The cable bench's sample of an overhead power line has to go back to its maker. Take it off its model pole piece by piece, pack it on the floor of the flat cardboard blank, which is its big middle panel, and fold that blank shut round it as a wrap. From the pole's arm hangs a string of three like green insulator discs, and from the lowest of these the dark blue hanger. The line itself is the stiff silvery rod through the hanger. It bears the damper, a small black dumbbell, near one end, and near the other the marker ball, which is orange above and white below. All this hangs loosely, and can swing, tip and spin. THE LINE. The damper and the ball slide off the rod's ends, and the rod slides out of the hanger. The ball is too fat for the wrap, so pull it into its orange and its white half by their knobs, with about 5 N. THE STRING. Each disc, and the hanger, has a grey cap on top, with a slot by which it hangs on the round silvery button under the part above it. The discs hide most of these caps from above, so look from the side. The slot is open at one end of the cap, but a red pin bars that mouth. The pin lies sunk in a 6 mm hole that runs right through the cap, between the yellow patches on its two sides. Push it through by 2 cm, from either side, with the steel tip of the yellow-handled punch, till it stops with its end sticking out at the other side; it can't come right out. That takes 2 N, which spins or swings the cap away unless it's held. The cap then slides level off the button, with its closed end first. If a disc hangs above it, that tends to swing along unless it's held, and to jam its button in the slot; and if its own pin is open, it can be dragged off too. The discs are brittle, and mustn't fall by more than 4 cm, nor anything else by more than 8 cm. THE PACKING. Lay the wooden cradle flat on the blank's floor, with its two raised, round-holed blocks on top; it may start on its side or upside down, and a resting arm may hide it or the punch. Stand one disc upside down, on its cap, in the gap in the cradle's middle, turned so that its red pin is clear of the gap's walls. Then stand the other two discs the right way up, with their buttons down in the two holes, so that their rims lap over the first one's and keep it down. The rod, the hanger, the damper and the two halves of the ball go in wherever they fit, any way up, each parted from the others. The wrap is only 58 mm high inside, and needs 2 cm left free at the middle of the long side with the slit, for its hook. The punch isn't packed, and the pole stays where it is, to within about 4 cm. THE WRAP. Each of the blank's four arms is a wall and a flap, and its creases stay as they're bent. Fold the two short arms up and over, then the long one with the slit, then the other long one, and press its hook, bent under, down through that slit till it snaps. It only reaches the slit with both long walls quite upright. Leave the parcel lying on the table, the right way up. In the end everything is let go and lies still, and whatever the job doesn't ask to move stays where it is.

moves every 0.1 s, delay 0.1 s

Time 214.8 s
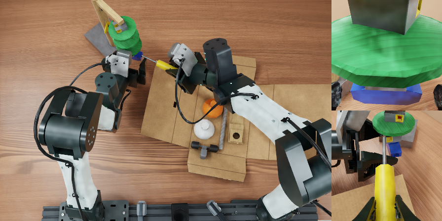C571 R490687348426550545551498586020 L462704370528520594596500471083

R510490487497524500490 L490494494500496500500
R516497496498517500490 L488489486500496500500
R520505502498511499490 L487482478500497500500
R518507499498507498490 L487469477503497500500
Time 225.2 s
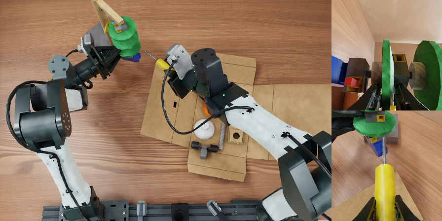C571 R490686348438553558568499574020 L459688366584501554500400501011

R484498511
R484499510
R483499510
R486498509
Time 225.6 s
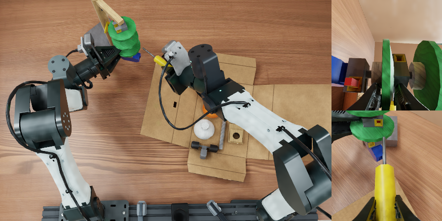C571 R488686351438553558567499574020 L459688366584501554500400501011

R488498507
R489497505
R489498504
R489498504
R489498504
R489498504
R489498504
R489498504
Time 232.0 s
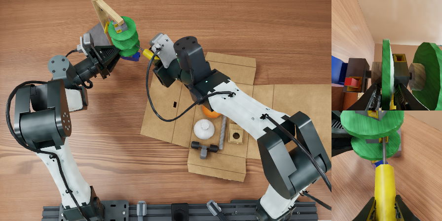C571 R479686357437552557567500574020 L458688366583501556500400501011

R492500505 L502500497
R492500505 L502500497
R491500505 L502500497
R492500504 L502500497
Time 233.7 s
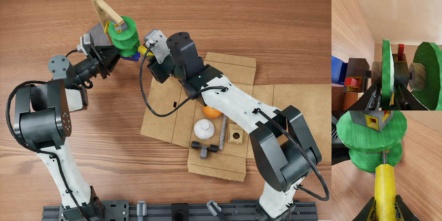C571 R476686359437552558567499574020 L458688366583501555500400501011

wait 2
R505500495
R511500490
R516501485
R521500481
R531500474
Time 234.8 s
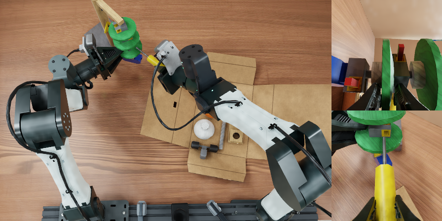C571 R484686350437552558568500574020 L460688364586501551500400501011

R533499476 L495500506501496500491
R522495485 L495500506501496500491
R513498491 L495500505500496500491
R512502492 L495501505500496500491
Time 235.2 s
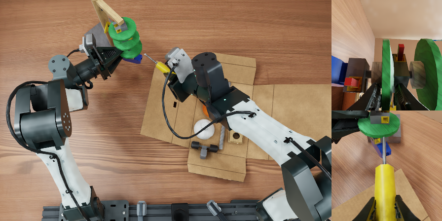C571 R490686345437552558568501574020 L460688364586501551500400501011

R512502493 L495500505501496500491
R516492504501492499490 L495500505501496500491
R520482514502485499490 L495501505500496500491
R521470524503479500490 L495501505500496500522
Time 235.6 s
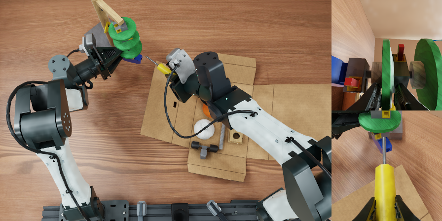C571 R492686345436555554566502575020 L460688364586501551500400501011

R514464527506474502490 L495500505501496500522
R511467523506471503490 L495501505500496500516
R510468521506469503490 L495502505500496500500
R507476511506476504490 L485502506500494500500
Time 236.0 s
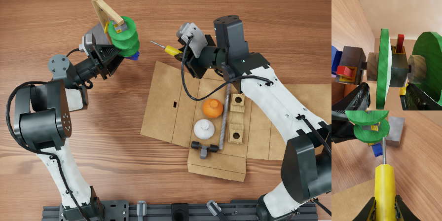C571 R498678356427556539550504587019 L460688364586501551501400501031

R503482503508484505490 L475503507500492499500
R501490494506490504490 L468503508500490499500
R502495494503494503490 L461504508499488499500
R504497495502496502490 L460506508497488499500
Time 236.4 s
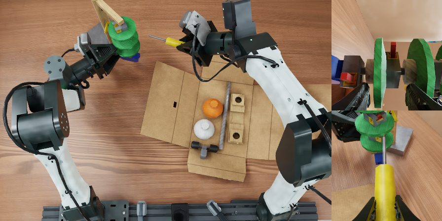C571 R498673359421553531537501593020 L457687365584500554501400498031

R504498496501497501490 L461506507497488499500
R505498496 L469495506498491499500
R505498497 L478485505499494499500
R505498497 L485479505500496500500
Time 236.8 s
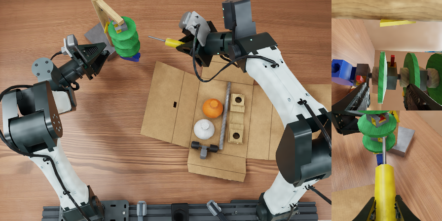C571 R498673358420552530536500593020 L446686366579501561500400501031

R505498497 L487480505500496500500
R505498497 L486483505501496500500
R505498497 L487487505501497500500
R506498497 L487490505
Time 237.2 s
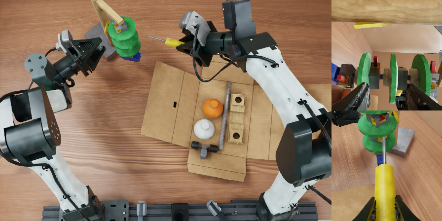C571 R498673358420552530536500593020 L445680366579501562500400501031

R506498498 L488491505
R505498498 L492494505
R505498497 L495496505
R505499497 L497499505
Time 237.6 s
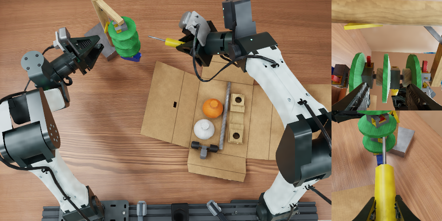C571 R498673358420552530536500593020 L445677366579501561501400500031

R506499497 L497501505
R506499497 L496501505
R505499497 L495502505
R505499497 L495502504
R505499497 L495502504
R505499497 L495502504
R505499497 L495502504
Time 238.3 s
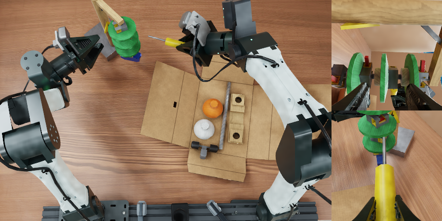C571 R498673358420552530535500593020 L445677366579500561501400500031

R504499497 L495503505
R505499498 L495503504
R504499499 L496503504
R503500499 L496503504
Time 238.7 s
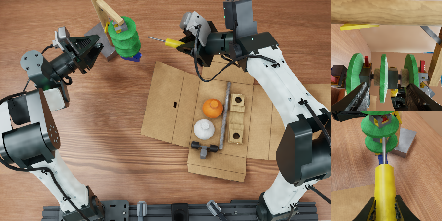C571 R498672358419552529534500594020 L445677366579500562501400500031

R503500499 L497503504
R503500499 L497503504
R503500499 L496503504
R503500499 L496503504
R503500499 L496503504
R502500498 L496503503
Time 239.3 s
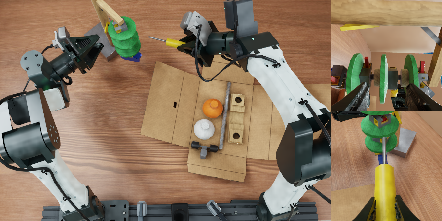C571 R498672358419551529534500594020 L445677366579500562501400500031

R501500498 L497503503
R500500498 L498503503
R500500498 L498503503
R500500498 L497503503
R500500498 L497503503
R500500498 L498503503
R500500498 L498503503
R500500498 L498503503
R500500498 L497502503
R500500498 L497503503
L498502502
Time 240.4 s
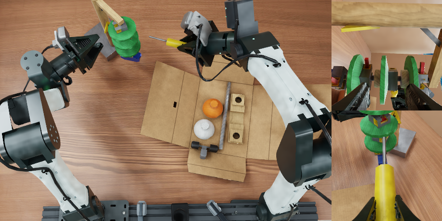C571 R499672358419551529534500594020 L444677366578500563501400500031

L498502502
L499502502
L499502502
L498502502
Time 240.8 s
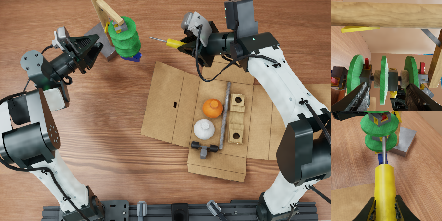C571 R499673358419552529534500594020 L444677366578500563501400500031

R500498499 L498502502
R500498499 L498502502
L499502502
L499502502
L499502502
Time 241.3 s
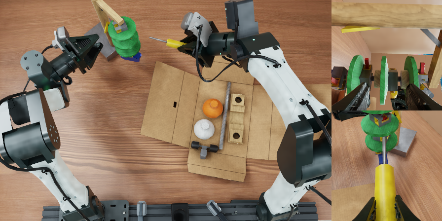C571 R499672357419552529534500594020 L444677366578500563501400500031

L499502502
L506502501499502500500
L513502500499504500500
L518501499500505500500
L522501498501506500500
L521501498501506500500
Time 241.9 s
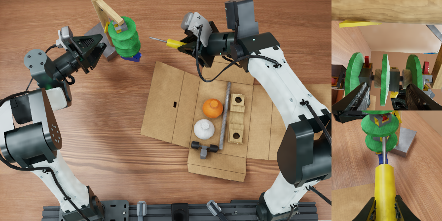C571 R499672357419551529534500594020 L448677366579501561500400501031

L518501498500505500500
L514502499500504500500
L509501499500503500500
L508502499
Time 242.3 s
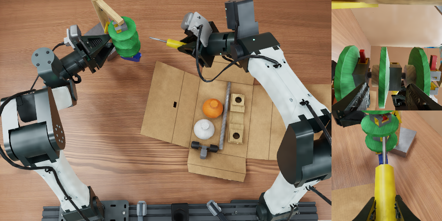C571 R499672357419551529534500594020 L453677366582501557501400500031

L509501499500503500500
L511501499500503500500
L511501499500503500500
L509501499500503500500
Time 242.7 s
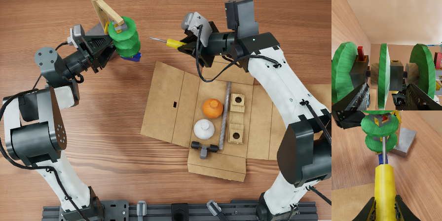C571 R499672357419551529534500594020 L455677366583501556501400500031

L506501500
L504501500
L503501500
L502501500
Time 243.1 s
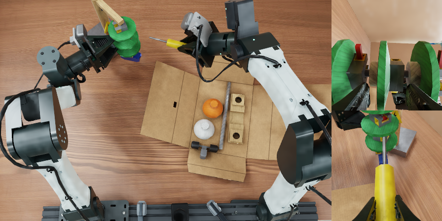C571 R499672357419551529534500594020 L457677365584501554501400500031

L502501500
L502501500
L502501500
L502501500
L502502500
L502502500
L501503500
L500503500
L500503500
L500503500499500500469
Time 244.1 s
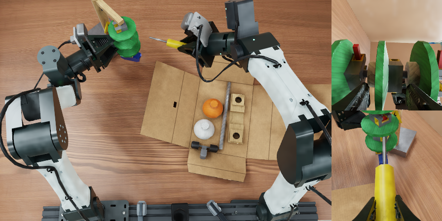C571 R499672357419551529534500594020 L457676366584500554501400500031

L500503500499500500469
L500502500500500500491
L500500500501501500492
L500501500501501500492
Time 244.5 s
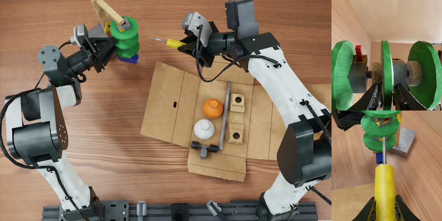C571 R499672357419551529534500594020 L457677366584501554500400501009

L500500500501501500492
L500501500
hold
hold
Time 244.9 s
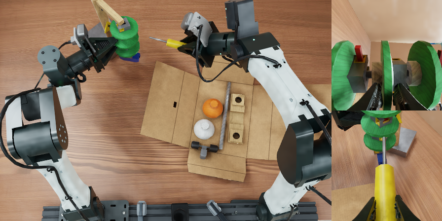C571 R499672357419551529534500594020 L457677366584501554500400501009

hold
hold
hold
hold
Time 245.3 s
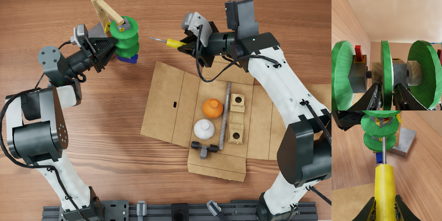C571 R499672357419551529534500594020 L457677366584501554500400500009

L501500499500493500492
L502500498500486500492
L503500496500481500492
L501500496499477500492
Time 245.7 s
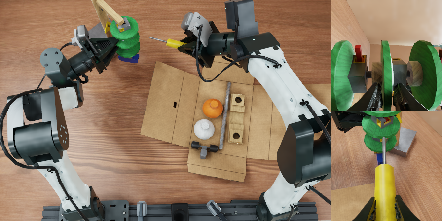C571 R499672357419551529534500594020 L458677366581500559500400501009

L500500496500476500492
L500500497501475501492
L499500497500474501492
L498501497500474501492
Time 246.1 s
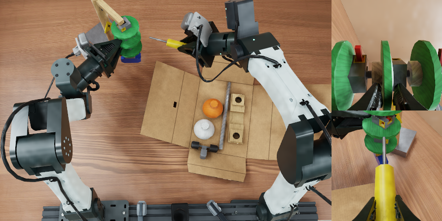C571 R499672357419551529534500594020 L460677365567500575499400501009

L497501497500474501492
L496501497500474501492
L496501496500473502492
L495501495500473502492
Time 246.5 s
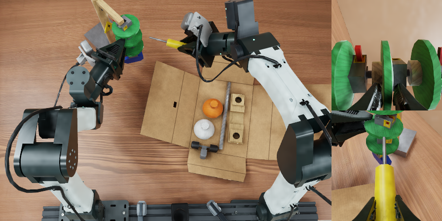C571 R499672357419551529534500594020 L462677366548500588498400501009

R492502505 L495501495500475502492
R486503509 L493501495500478502492
R484505513500499500490 L490500495500480502492
R483506513 L486496496501483502492
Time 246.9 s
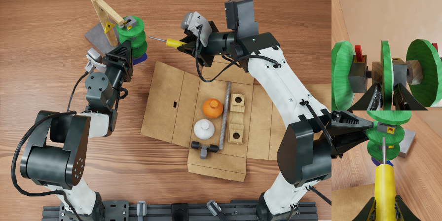C571 R498672358419551529534499594020 L465679365531502595498400502009

R483507513 L486495495501485502492
R484506511 L488494494501487502492
R484504511 L491494494501488502492
R484504511 L492493494502489502492
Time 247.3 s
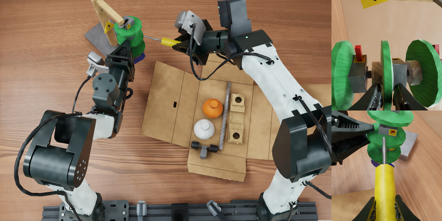C571 R494673359419551528532499595020 L464680366519502598498400503009

R485505511 L492492494502490502492
R485506511 L492492494502490502492
R486506511 L492492494502490502492
R488505510 L492492495502492502492
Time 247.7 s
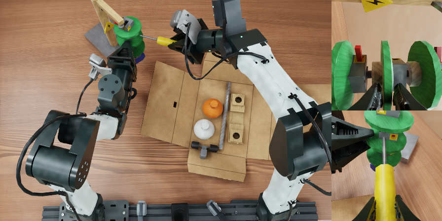C571 R492673360419551528532499595020 L464680366513502599498400503009

R491504509 L492492495502494502492
R492503509 L492492495501496502492
R493503509 L494492495501497502492
R493504509 L495491495502497502492
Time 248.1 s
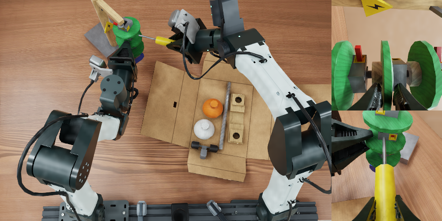C571 R491673360419551528532499595020 L463680365509503600498400503009

R493505508 L495489495503497502492
R493505508 L495490495503498502492
R493505508 L495490495502498502492
R493505508 L495490495502498502492
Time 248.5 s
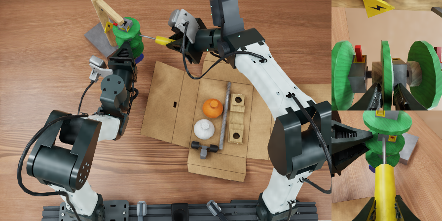C571 R491673361419551528532499595020 L463680365508503600499400503009

R493505508 L495490495502498502492
R494505506 L495490495502498502492
R496502503 L495490495503498502492
R498499502 L495490495502498502492
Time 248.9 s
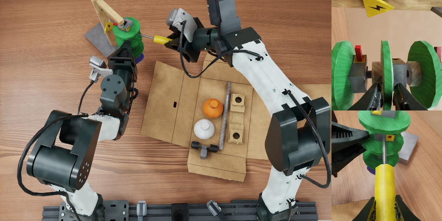C571 R489675362419552528533500594020 L463680365508503600499400503009

R499497502 L495490495502498502492
R499498502 L495490495502498502492
R499498501 L495490495502498502492
L495490495502498502492
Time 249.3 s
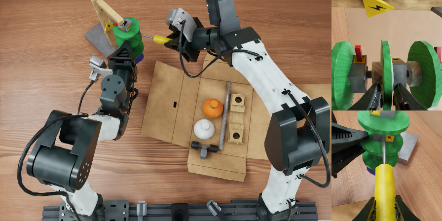C571 R489675362419552528533500594020 L463680365508503600499400503009

L495490495502498502492
L495490495503498502492
L495491495502498501492
L496493497
L497493497
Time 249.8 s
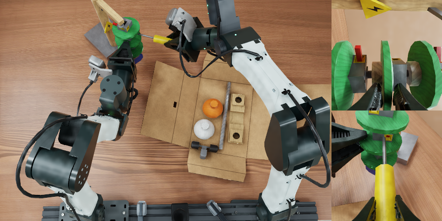C571 R489675362419552528533500594020 L463680365508503600500400503009

L497493497
L497493497
L497493497
L497493497
L497493498
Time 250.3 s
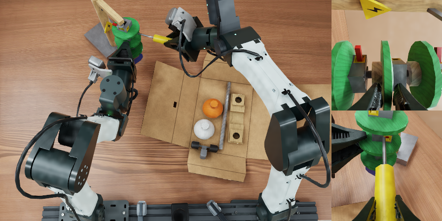C571 R489674362419552528533500594020 L462680365508503600500400503009

L498493499
L498494500
L498494500
L498494500
L499494500
L498494500
L498494500
L498494500
L499494500
L499494500
L498494500
L498494500
L499494500
L499494500
L498494500
L498494500
L498494500
L499494500
L499494500
L499494500
R498503501 L498495500
R497506502 L498496500
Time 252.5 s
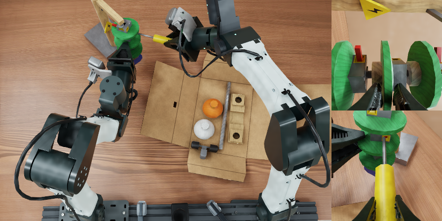C571 R489674363419551528533500594020 L462680364507503600500400503009

R497508502 L499496500
R497509502 L499496500
R497509502 L499496500
R497509502 L499496500
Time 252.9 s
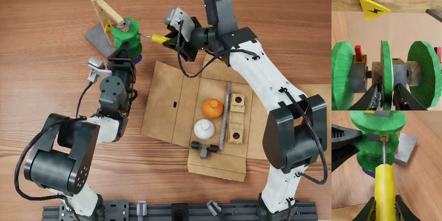C571 R488676364419551529533499594020 L462680364507503600500400503009

R498507501 L499496500
R499504500 L499496500
R500502499 L499496500
L500497501
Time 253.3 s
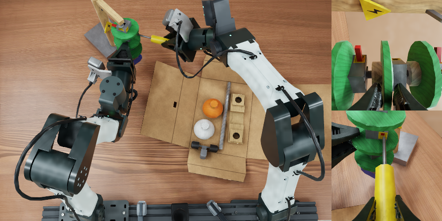C571 R487678364419551528533500594020 L462680364507503600500400503009

L500496501
L500497501
L500497501
L500497501
L500497501
L500497501
L500497501
L500497501
L500497501
R498501500 L500498501
R495501500 L500499501
R493501501
R492501502
R495501503
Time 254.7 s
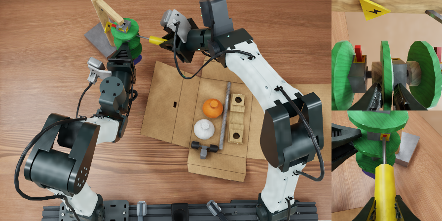C571 R486678364419552528533500594020 L462679364507503600500400503009

R497499504
R498499504
R498499504
R498499504
